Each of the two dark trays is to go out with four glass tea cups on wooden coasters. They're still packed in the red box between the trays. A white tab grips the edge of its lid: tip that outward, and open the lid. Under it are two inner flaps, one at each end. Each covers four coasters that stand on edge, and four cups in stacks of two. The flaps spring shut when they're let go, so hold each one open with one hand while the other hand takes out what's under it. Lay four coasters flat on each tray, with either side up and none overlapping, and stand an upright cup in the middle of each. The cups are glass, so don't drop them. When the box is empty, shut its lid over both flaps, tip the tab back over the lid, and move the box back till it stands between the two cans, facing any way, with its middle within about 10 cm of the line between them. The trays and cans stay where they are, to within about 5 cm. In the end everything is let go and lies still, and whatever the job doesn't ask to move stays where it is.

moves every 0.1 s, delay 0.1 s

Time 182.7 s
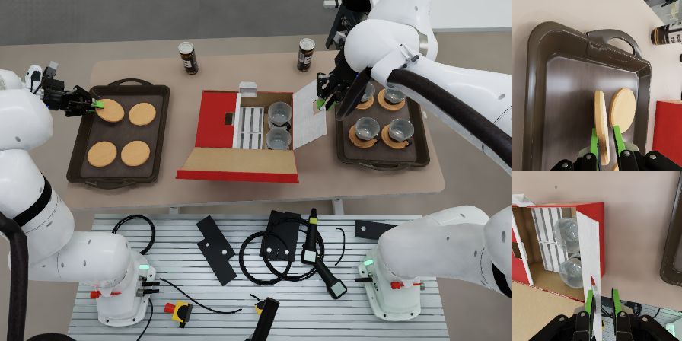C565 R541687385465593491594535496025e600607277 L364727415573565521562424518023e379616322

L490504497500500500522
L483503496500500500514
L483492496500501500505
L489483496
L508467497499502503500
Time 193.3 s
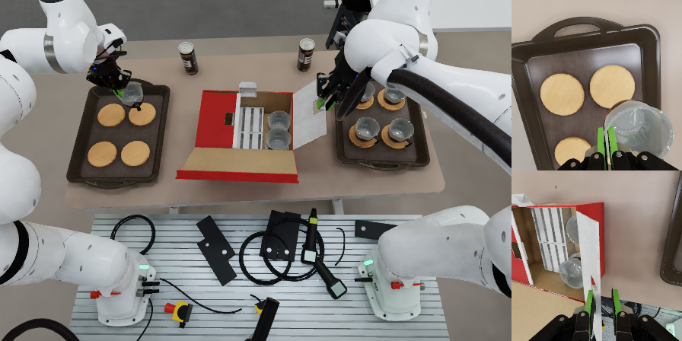C565 R541687385465593491594535496025e600607277 L387706411500600499600500499006e388607294

L468512506
L468512506
L470512507
L471513507
L483508505
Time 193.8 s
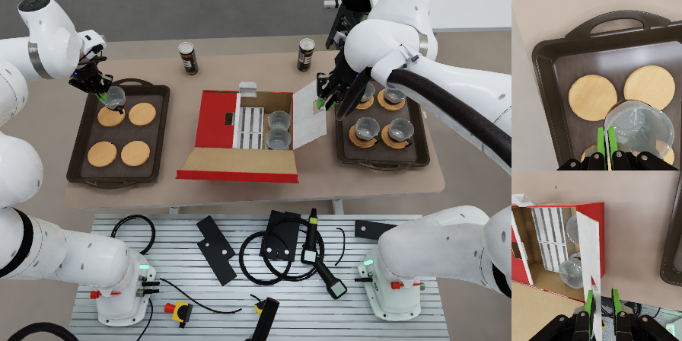C565 R541687385465593491594535496025e600607277 L371712413499600499600501499006e387607299

L487509504
L489509504
L484513504
L489509503
L495506503
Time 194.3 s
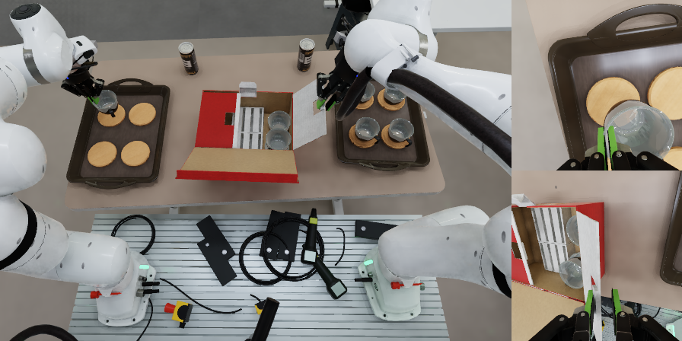C565 R541687385465593491594535496025e600607277 L363718414499600499600501499006e386608304

L496506502
L494508502
L495507502
L496505502
L496505502
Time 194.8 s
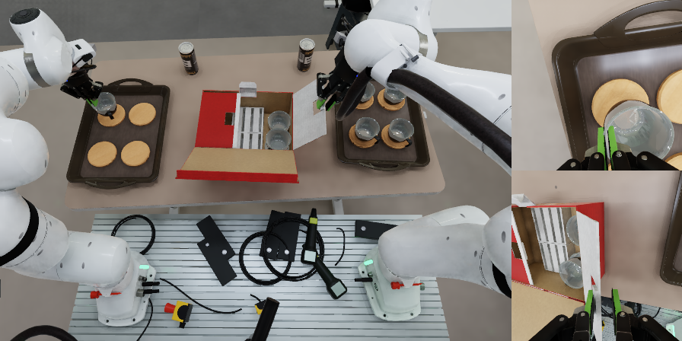C565 R541687385465593491594535496025e600607277 L360721415499600499600501498006e386609306

L496506502
L497504502
L499502502
hold
hold
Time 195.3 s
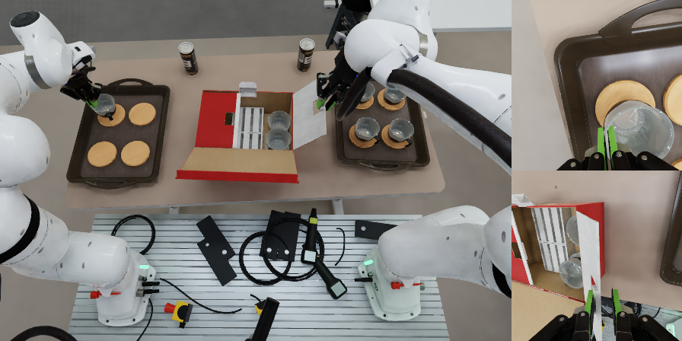C565 R541687385465593491594535496025e600607277 L359723415500600499600500498006e386609307

hold
L500506502501499500494
L500513503
L501515502
L501510501
L501503500
L501502499
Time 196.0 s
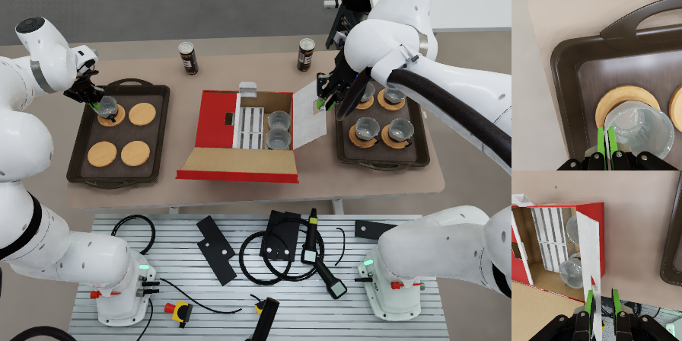C565 R541687385465593491594535496025e600607277 L359728416499600500600501499006e386610310

L501503499500500499518
L501503499500500500518
L501485499500500500517
L501465500500500500508
L517454494
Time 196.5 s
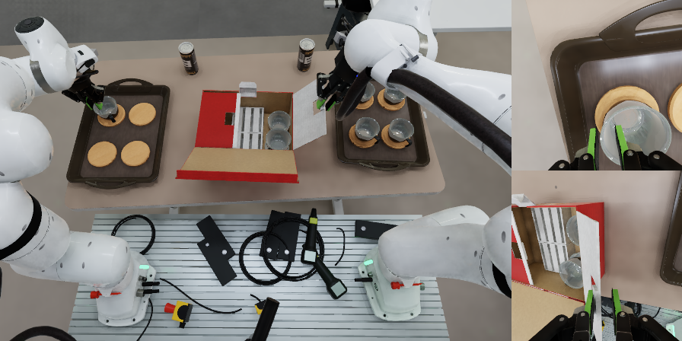C565 R541687385465593491594535496025e600607277 L359725416500600501600500499024e386610308

L531459488
L543469486
L542471485500501501500
L535476486
L531481488
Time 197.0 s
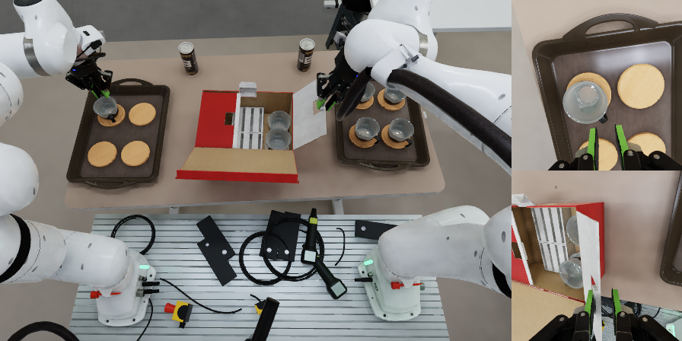C565 R541687385465593491594535496025e600607277 L376705411500600500600500498024e387607294

L528488490
L530489489
L532493488
L531495488
L530499489
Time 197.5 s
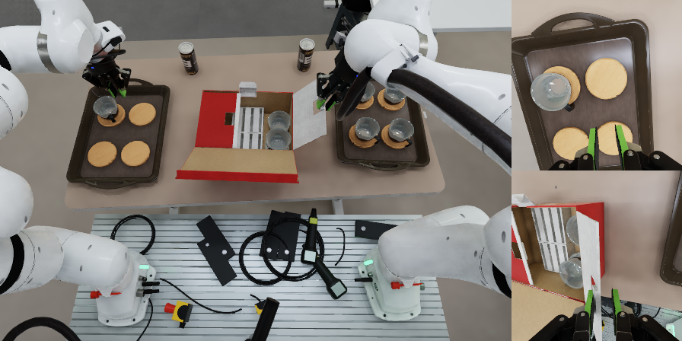C565 R541687385465593491594535496025e600607277 L393699407500600500600500498024e387606288

L531500489
L532501489
L532501489500501500500
L532501489
L532501489
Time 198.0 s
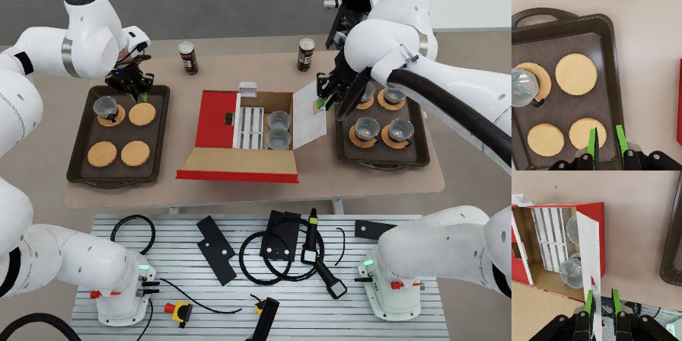C565 R541687385465593491594535496025e600607277 L409699402500600500600500497024e389606285

L533501489
L533501489
L532501489
L531501489
L532501490
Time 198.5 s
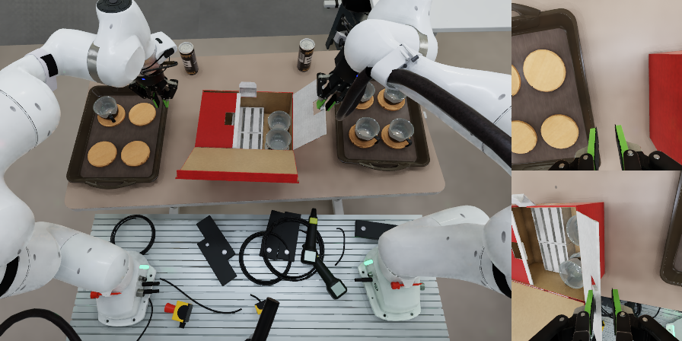C565 R541687385465593491594535496025e600607277 L427700397500600500600500497024e390606284

L532501490
L533501490
L532501491
L533502491
L532502491
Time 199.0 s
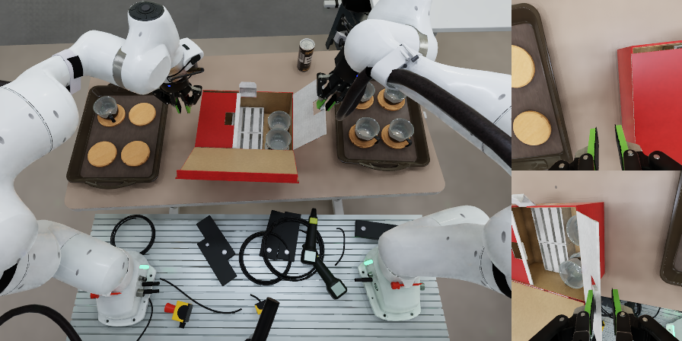C565 R541687385465593491594535496025e600607277 L443700392500600500600500497024e393606285

L533502490500501500500
L532501490
L533501490
L532502490
L533502490
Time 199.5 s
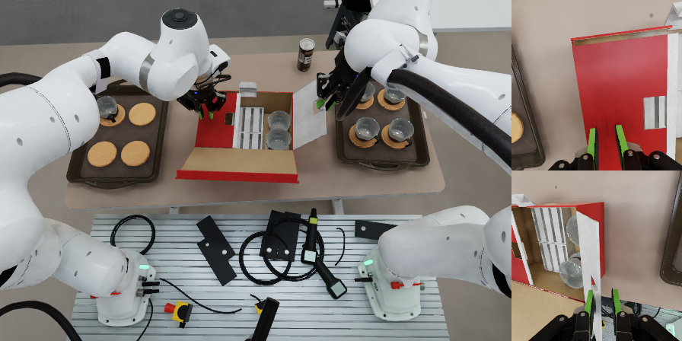C565 R541687385465593491594535496025e600607277 L460701387500600500600500496024e396606288

L532502490
L533501491
L532501491
L532501491
L531502491
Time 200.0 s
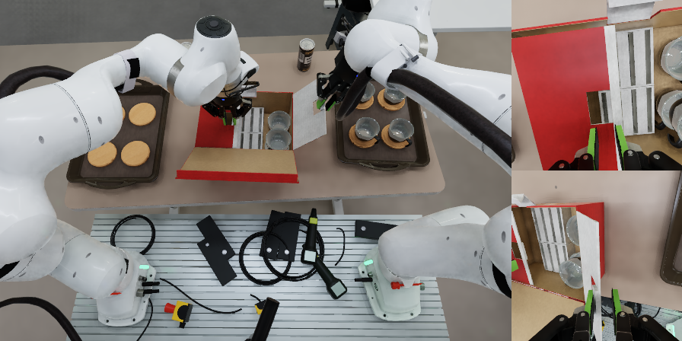C565 R541687385465593491594535496025e600607277 L478702382500600500600500496024e401607292

L531502491
L531501491
L519500494
L515500496
L514501496
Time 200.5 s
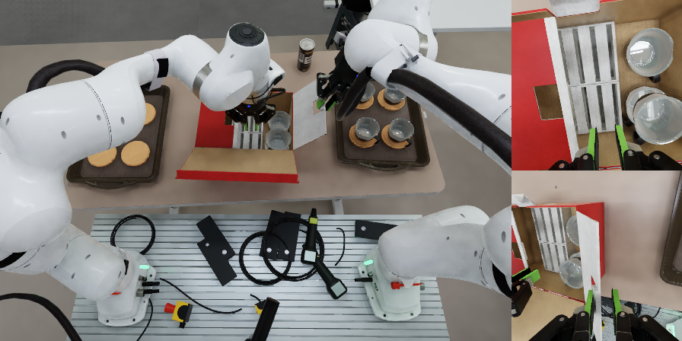C565 R541687385465593491594535496025e600607277 L492703378500600500600500496024e406608297

L519502494
L514502496
L508503499
L506504500
L507505499
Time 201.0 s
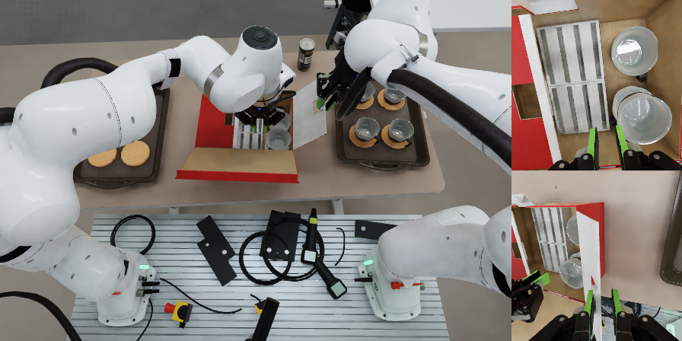C565 R541687385465593491594535496025e600607277 L498704376500600500600500496024e408610300

L507504500
L506504500
L506505499
L506505499
L504502500
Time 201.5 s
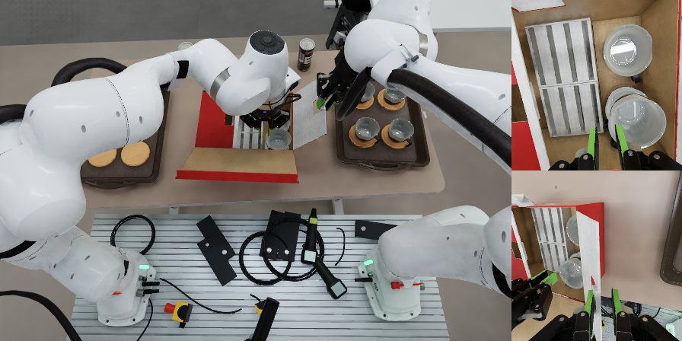C565 R541687385465593491594535496025e600607277 L501706376500600500600500496024e410610302

hold
hold
hold
hold
hold
hold
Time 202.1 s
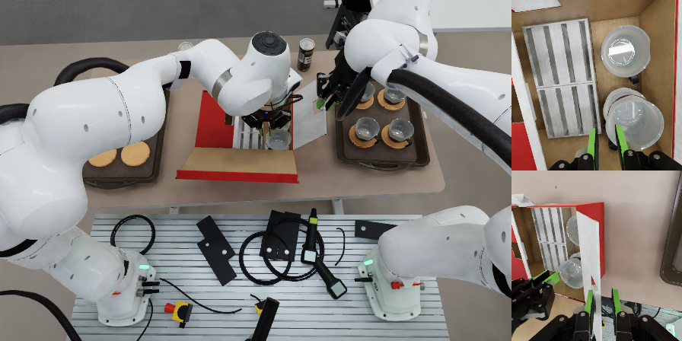C565 R541687385465593491594535496025e600607277 L502706376500600500600500496024e410611303

L501510497
L503519495
L504524496
L502521500
L500511501500500500476
L499504501500500500476
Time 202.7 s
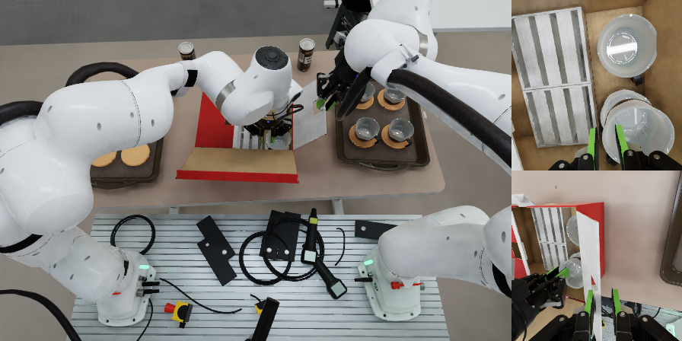C565 R541687385465593491594535496025e600607277 L503715374499600500600501496022e412612304

L500499501501500500479
L500499501501500500488
L497482500500500500493
L495463500500500500494
L481448501500500500494
